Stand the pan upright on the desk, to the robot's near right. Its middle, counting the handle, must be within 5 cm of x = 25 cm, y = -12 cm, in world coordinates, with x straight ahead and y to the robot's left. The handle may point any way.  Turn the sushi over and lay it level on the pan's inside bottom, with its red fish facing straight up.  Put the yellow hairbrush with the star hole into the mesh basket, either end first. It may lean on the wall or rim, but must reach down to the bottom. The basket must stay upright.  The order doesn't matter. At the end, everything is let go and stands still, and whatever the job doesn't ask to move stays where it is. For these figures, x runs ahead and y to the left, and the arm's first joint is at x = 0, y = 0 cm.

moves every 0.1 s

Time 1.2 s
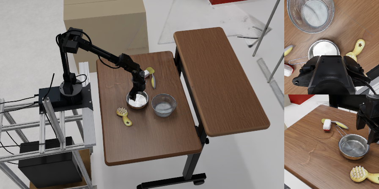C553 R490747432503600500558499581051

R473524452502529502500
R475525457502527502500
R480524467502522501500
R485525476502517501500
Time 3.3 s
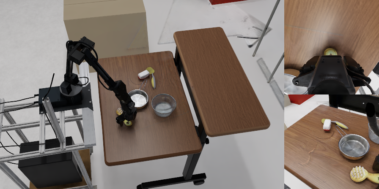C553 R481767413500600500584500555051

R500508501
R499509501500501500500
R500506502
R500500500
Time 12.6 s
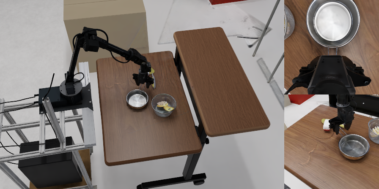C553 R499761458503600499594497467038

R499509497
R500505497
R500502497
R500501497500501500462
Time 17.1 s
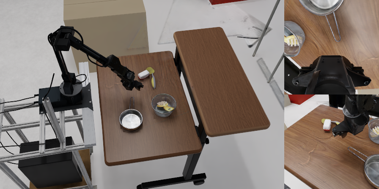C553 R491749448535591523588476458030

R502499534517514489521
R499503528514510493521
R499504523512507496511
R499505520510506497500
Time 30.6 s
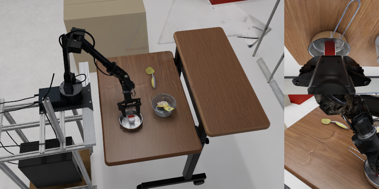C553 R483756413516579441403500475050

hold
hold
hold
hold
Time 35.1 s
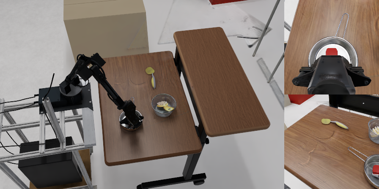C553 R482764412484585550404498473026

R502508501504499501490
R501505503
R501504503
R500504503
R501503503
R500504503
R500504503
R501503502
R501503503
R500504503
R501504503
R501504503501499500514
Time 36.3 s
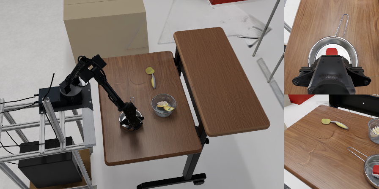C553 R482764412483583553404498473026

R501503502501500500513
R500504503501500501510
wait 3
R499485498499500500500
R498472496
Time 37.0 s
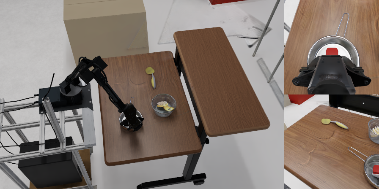C553 R481765412483582555404498473037

R500462495489500497500
R503454495480499494500
R503456491477498493500
R503463493478498494500
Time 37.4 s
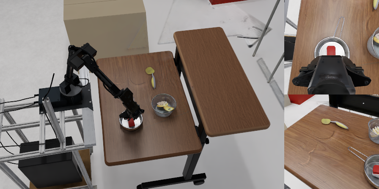C553 R483749408489593534403498475037

R502473495484499495500
R502479497490498496500
R500488499495499498500
R499494501
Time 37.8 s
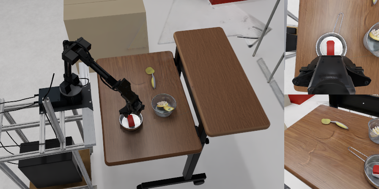C553 R484743407493597523403499474037

R499496501
R499497501
R499497501
R499497501
R499498501
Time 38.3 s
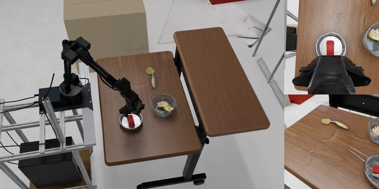C553 R484742407493597523403499475037

hold
hold
hold
hold
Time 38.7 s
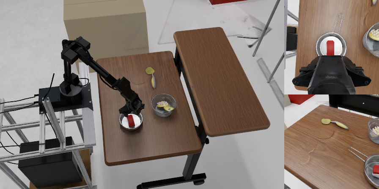C553 R484742407493597522403499474037

hold
hold
hold
hold
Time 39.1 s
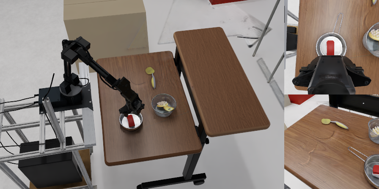C553 R484742407493597522403499474037

hold
hold
hold
hold
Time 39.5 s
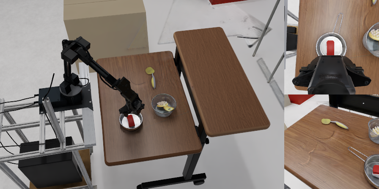C553 R484742407493597522403499474037

done
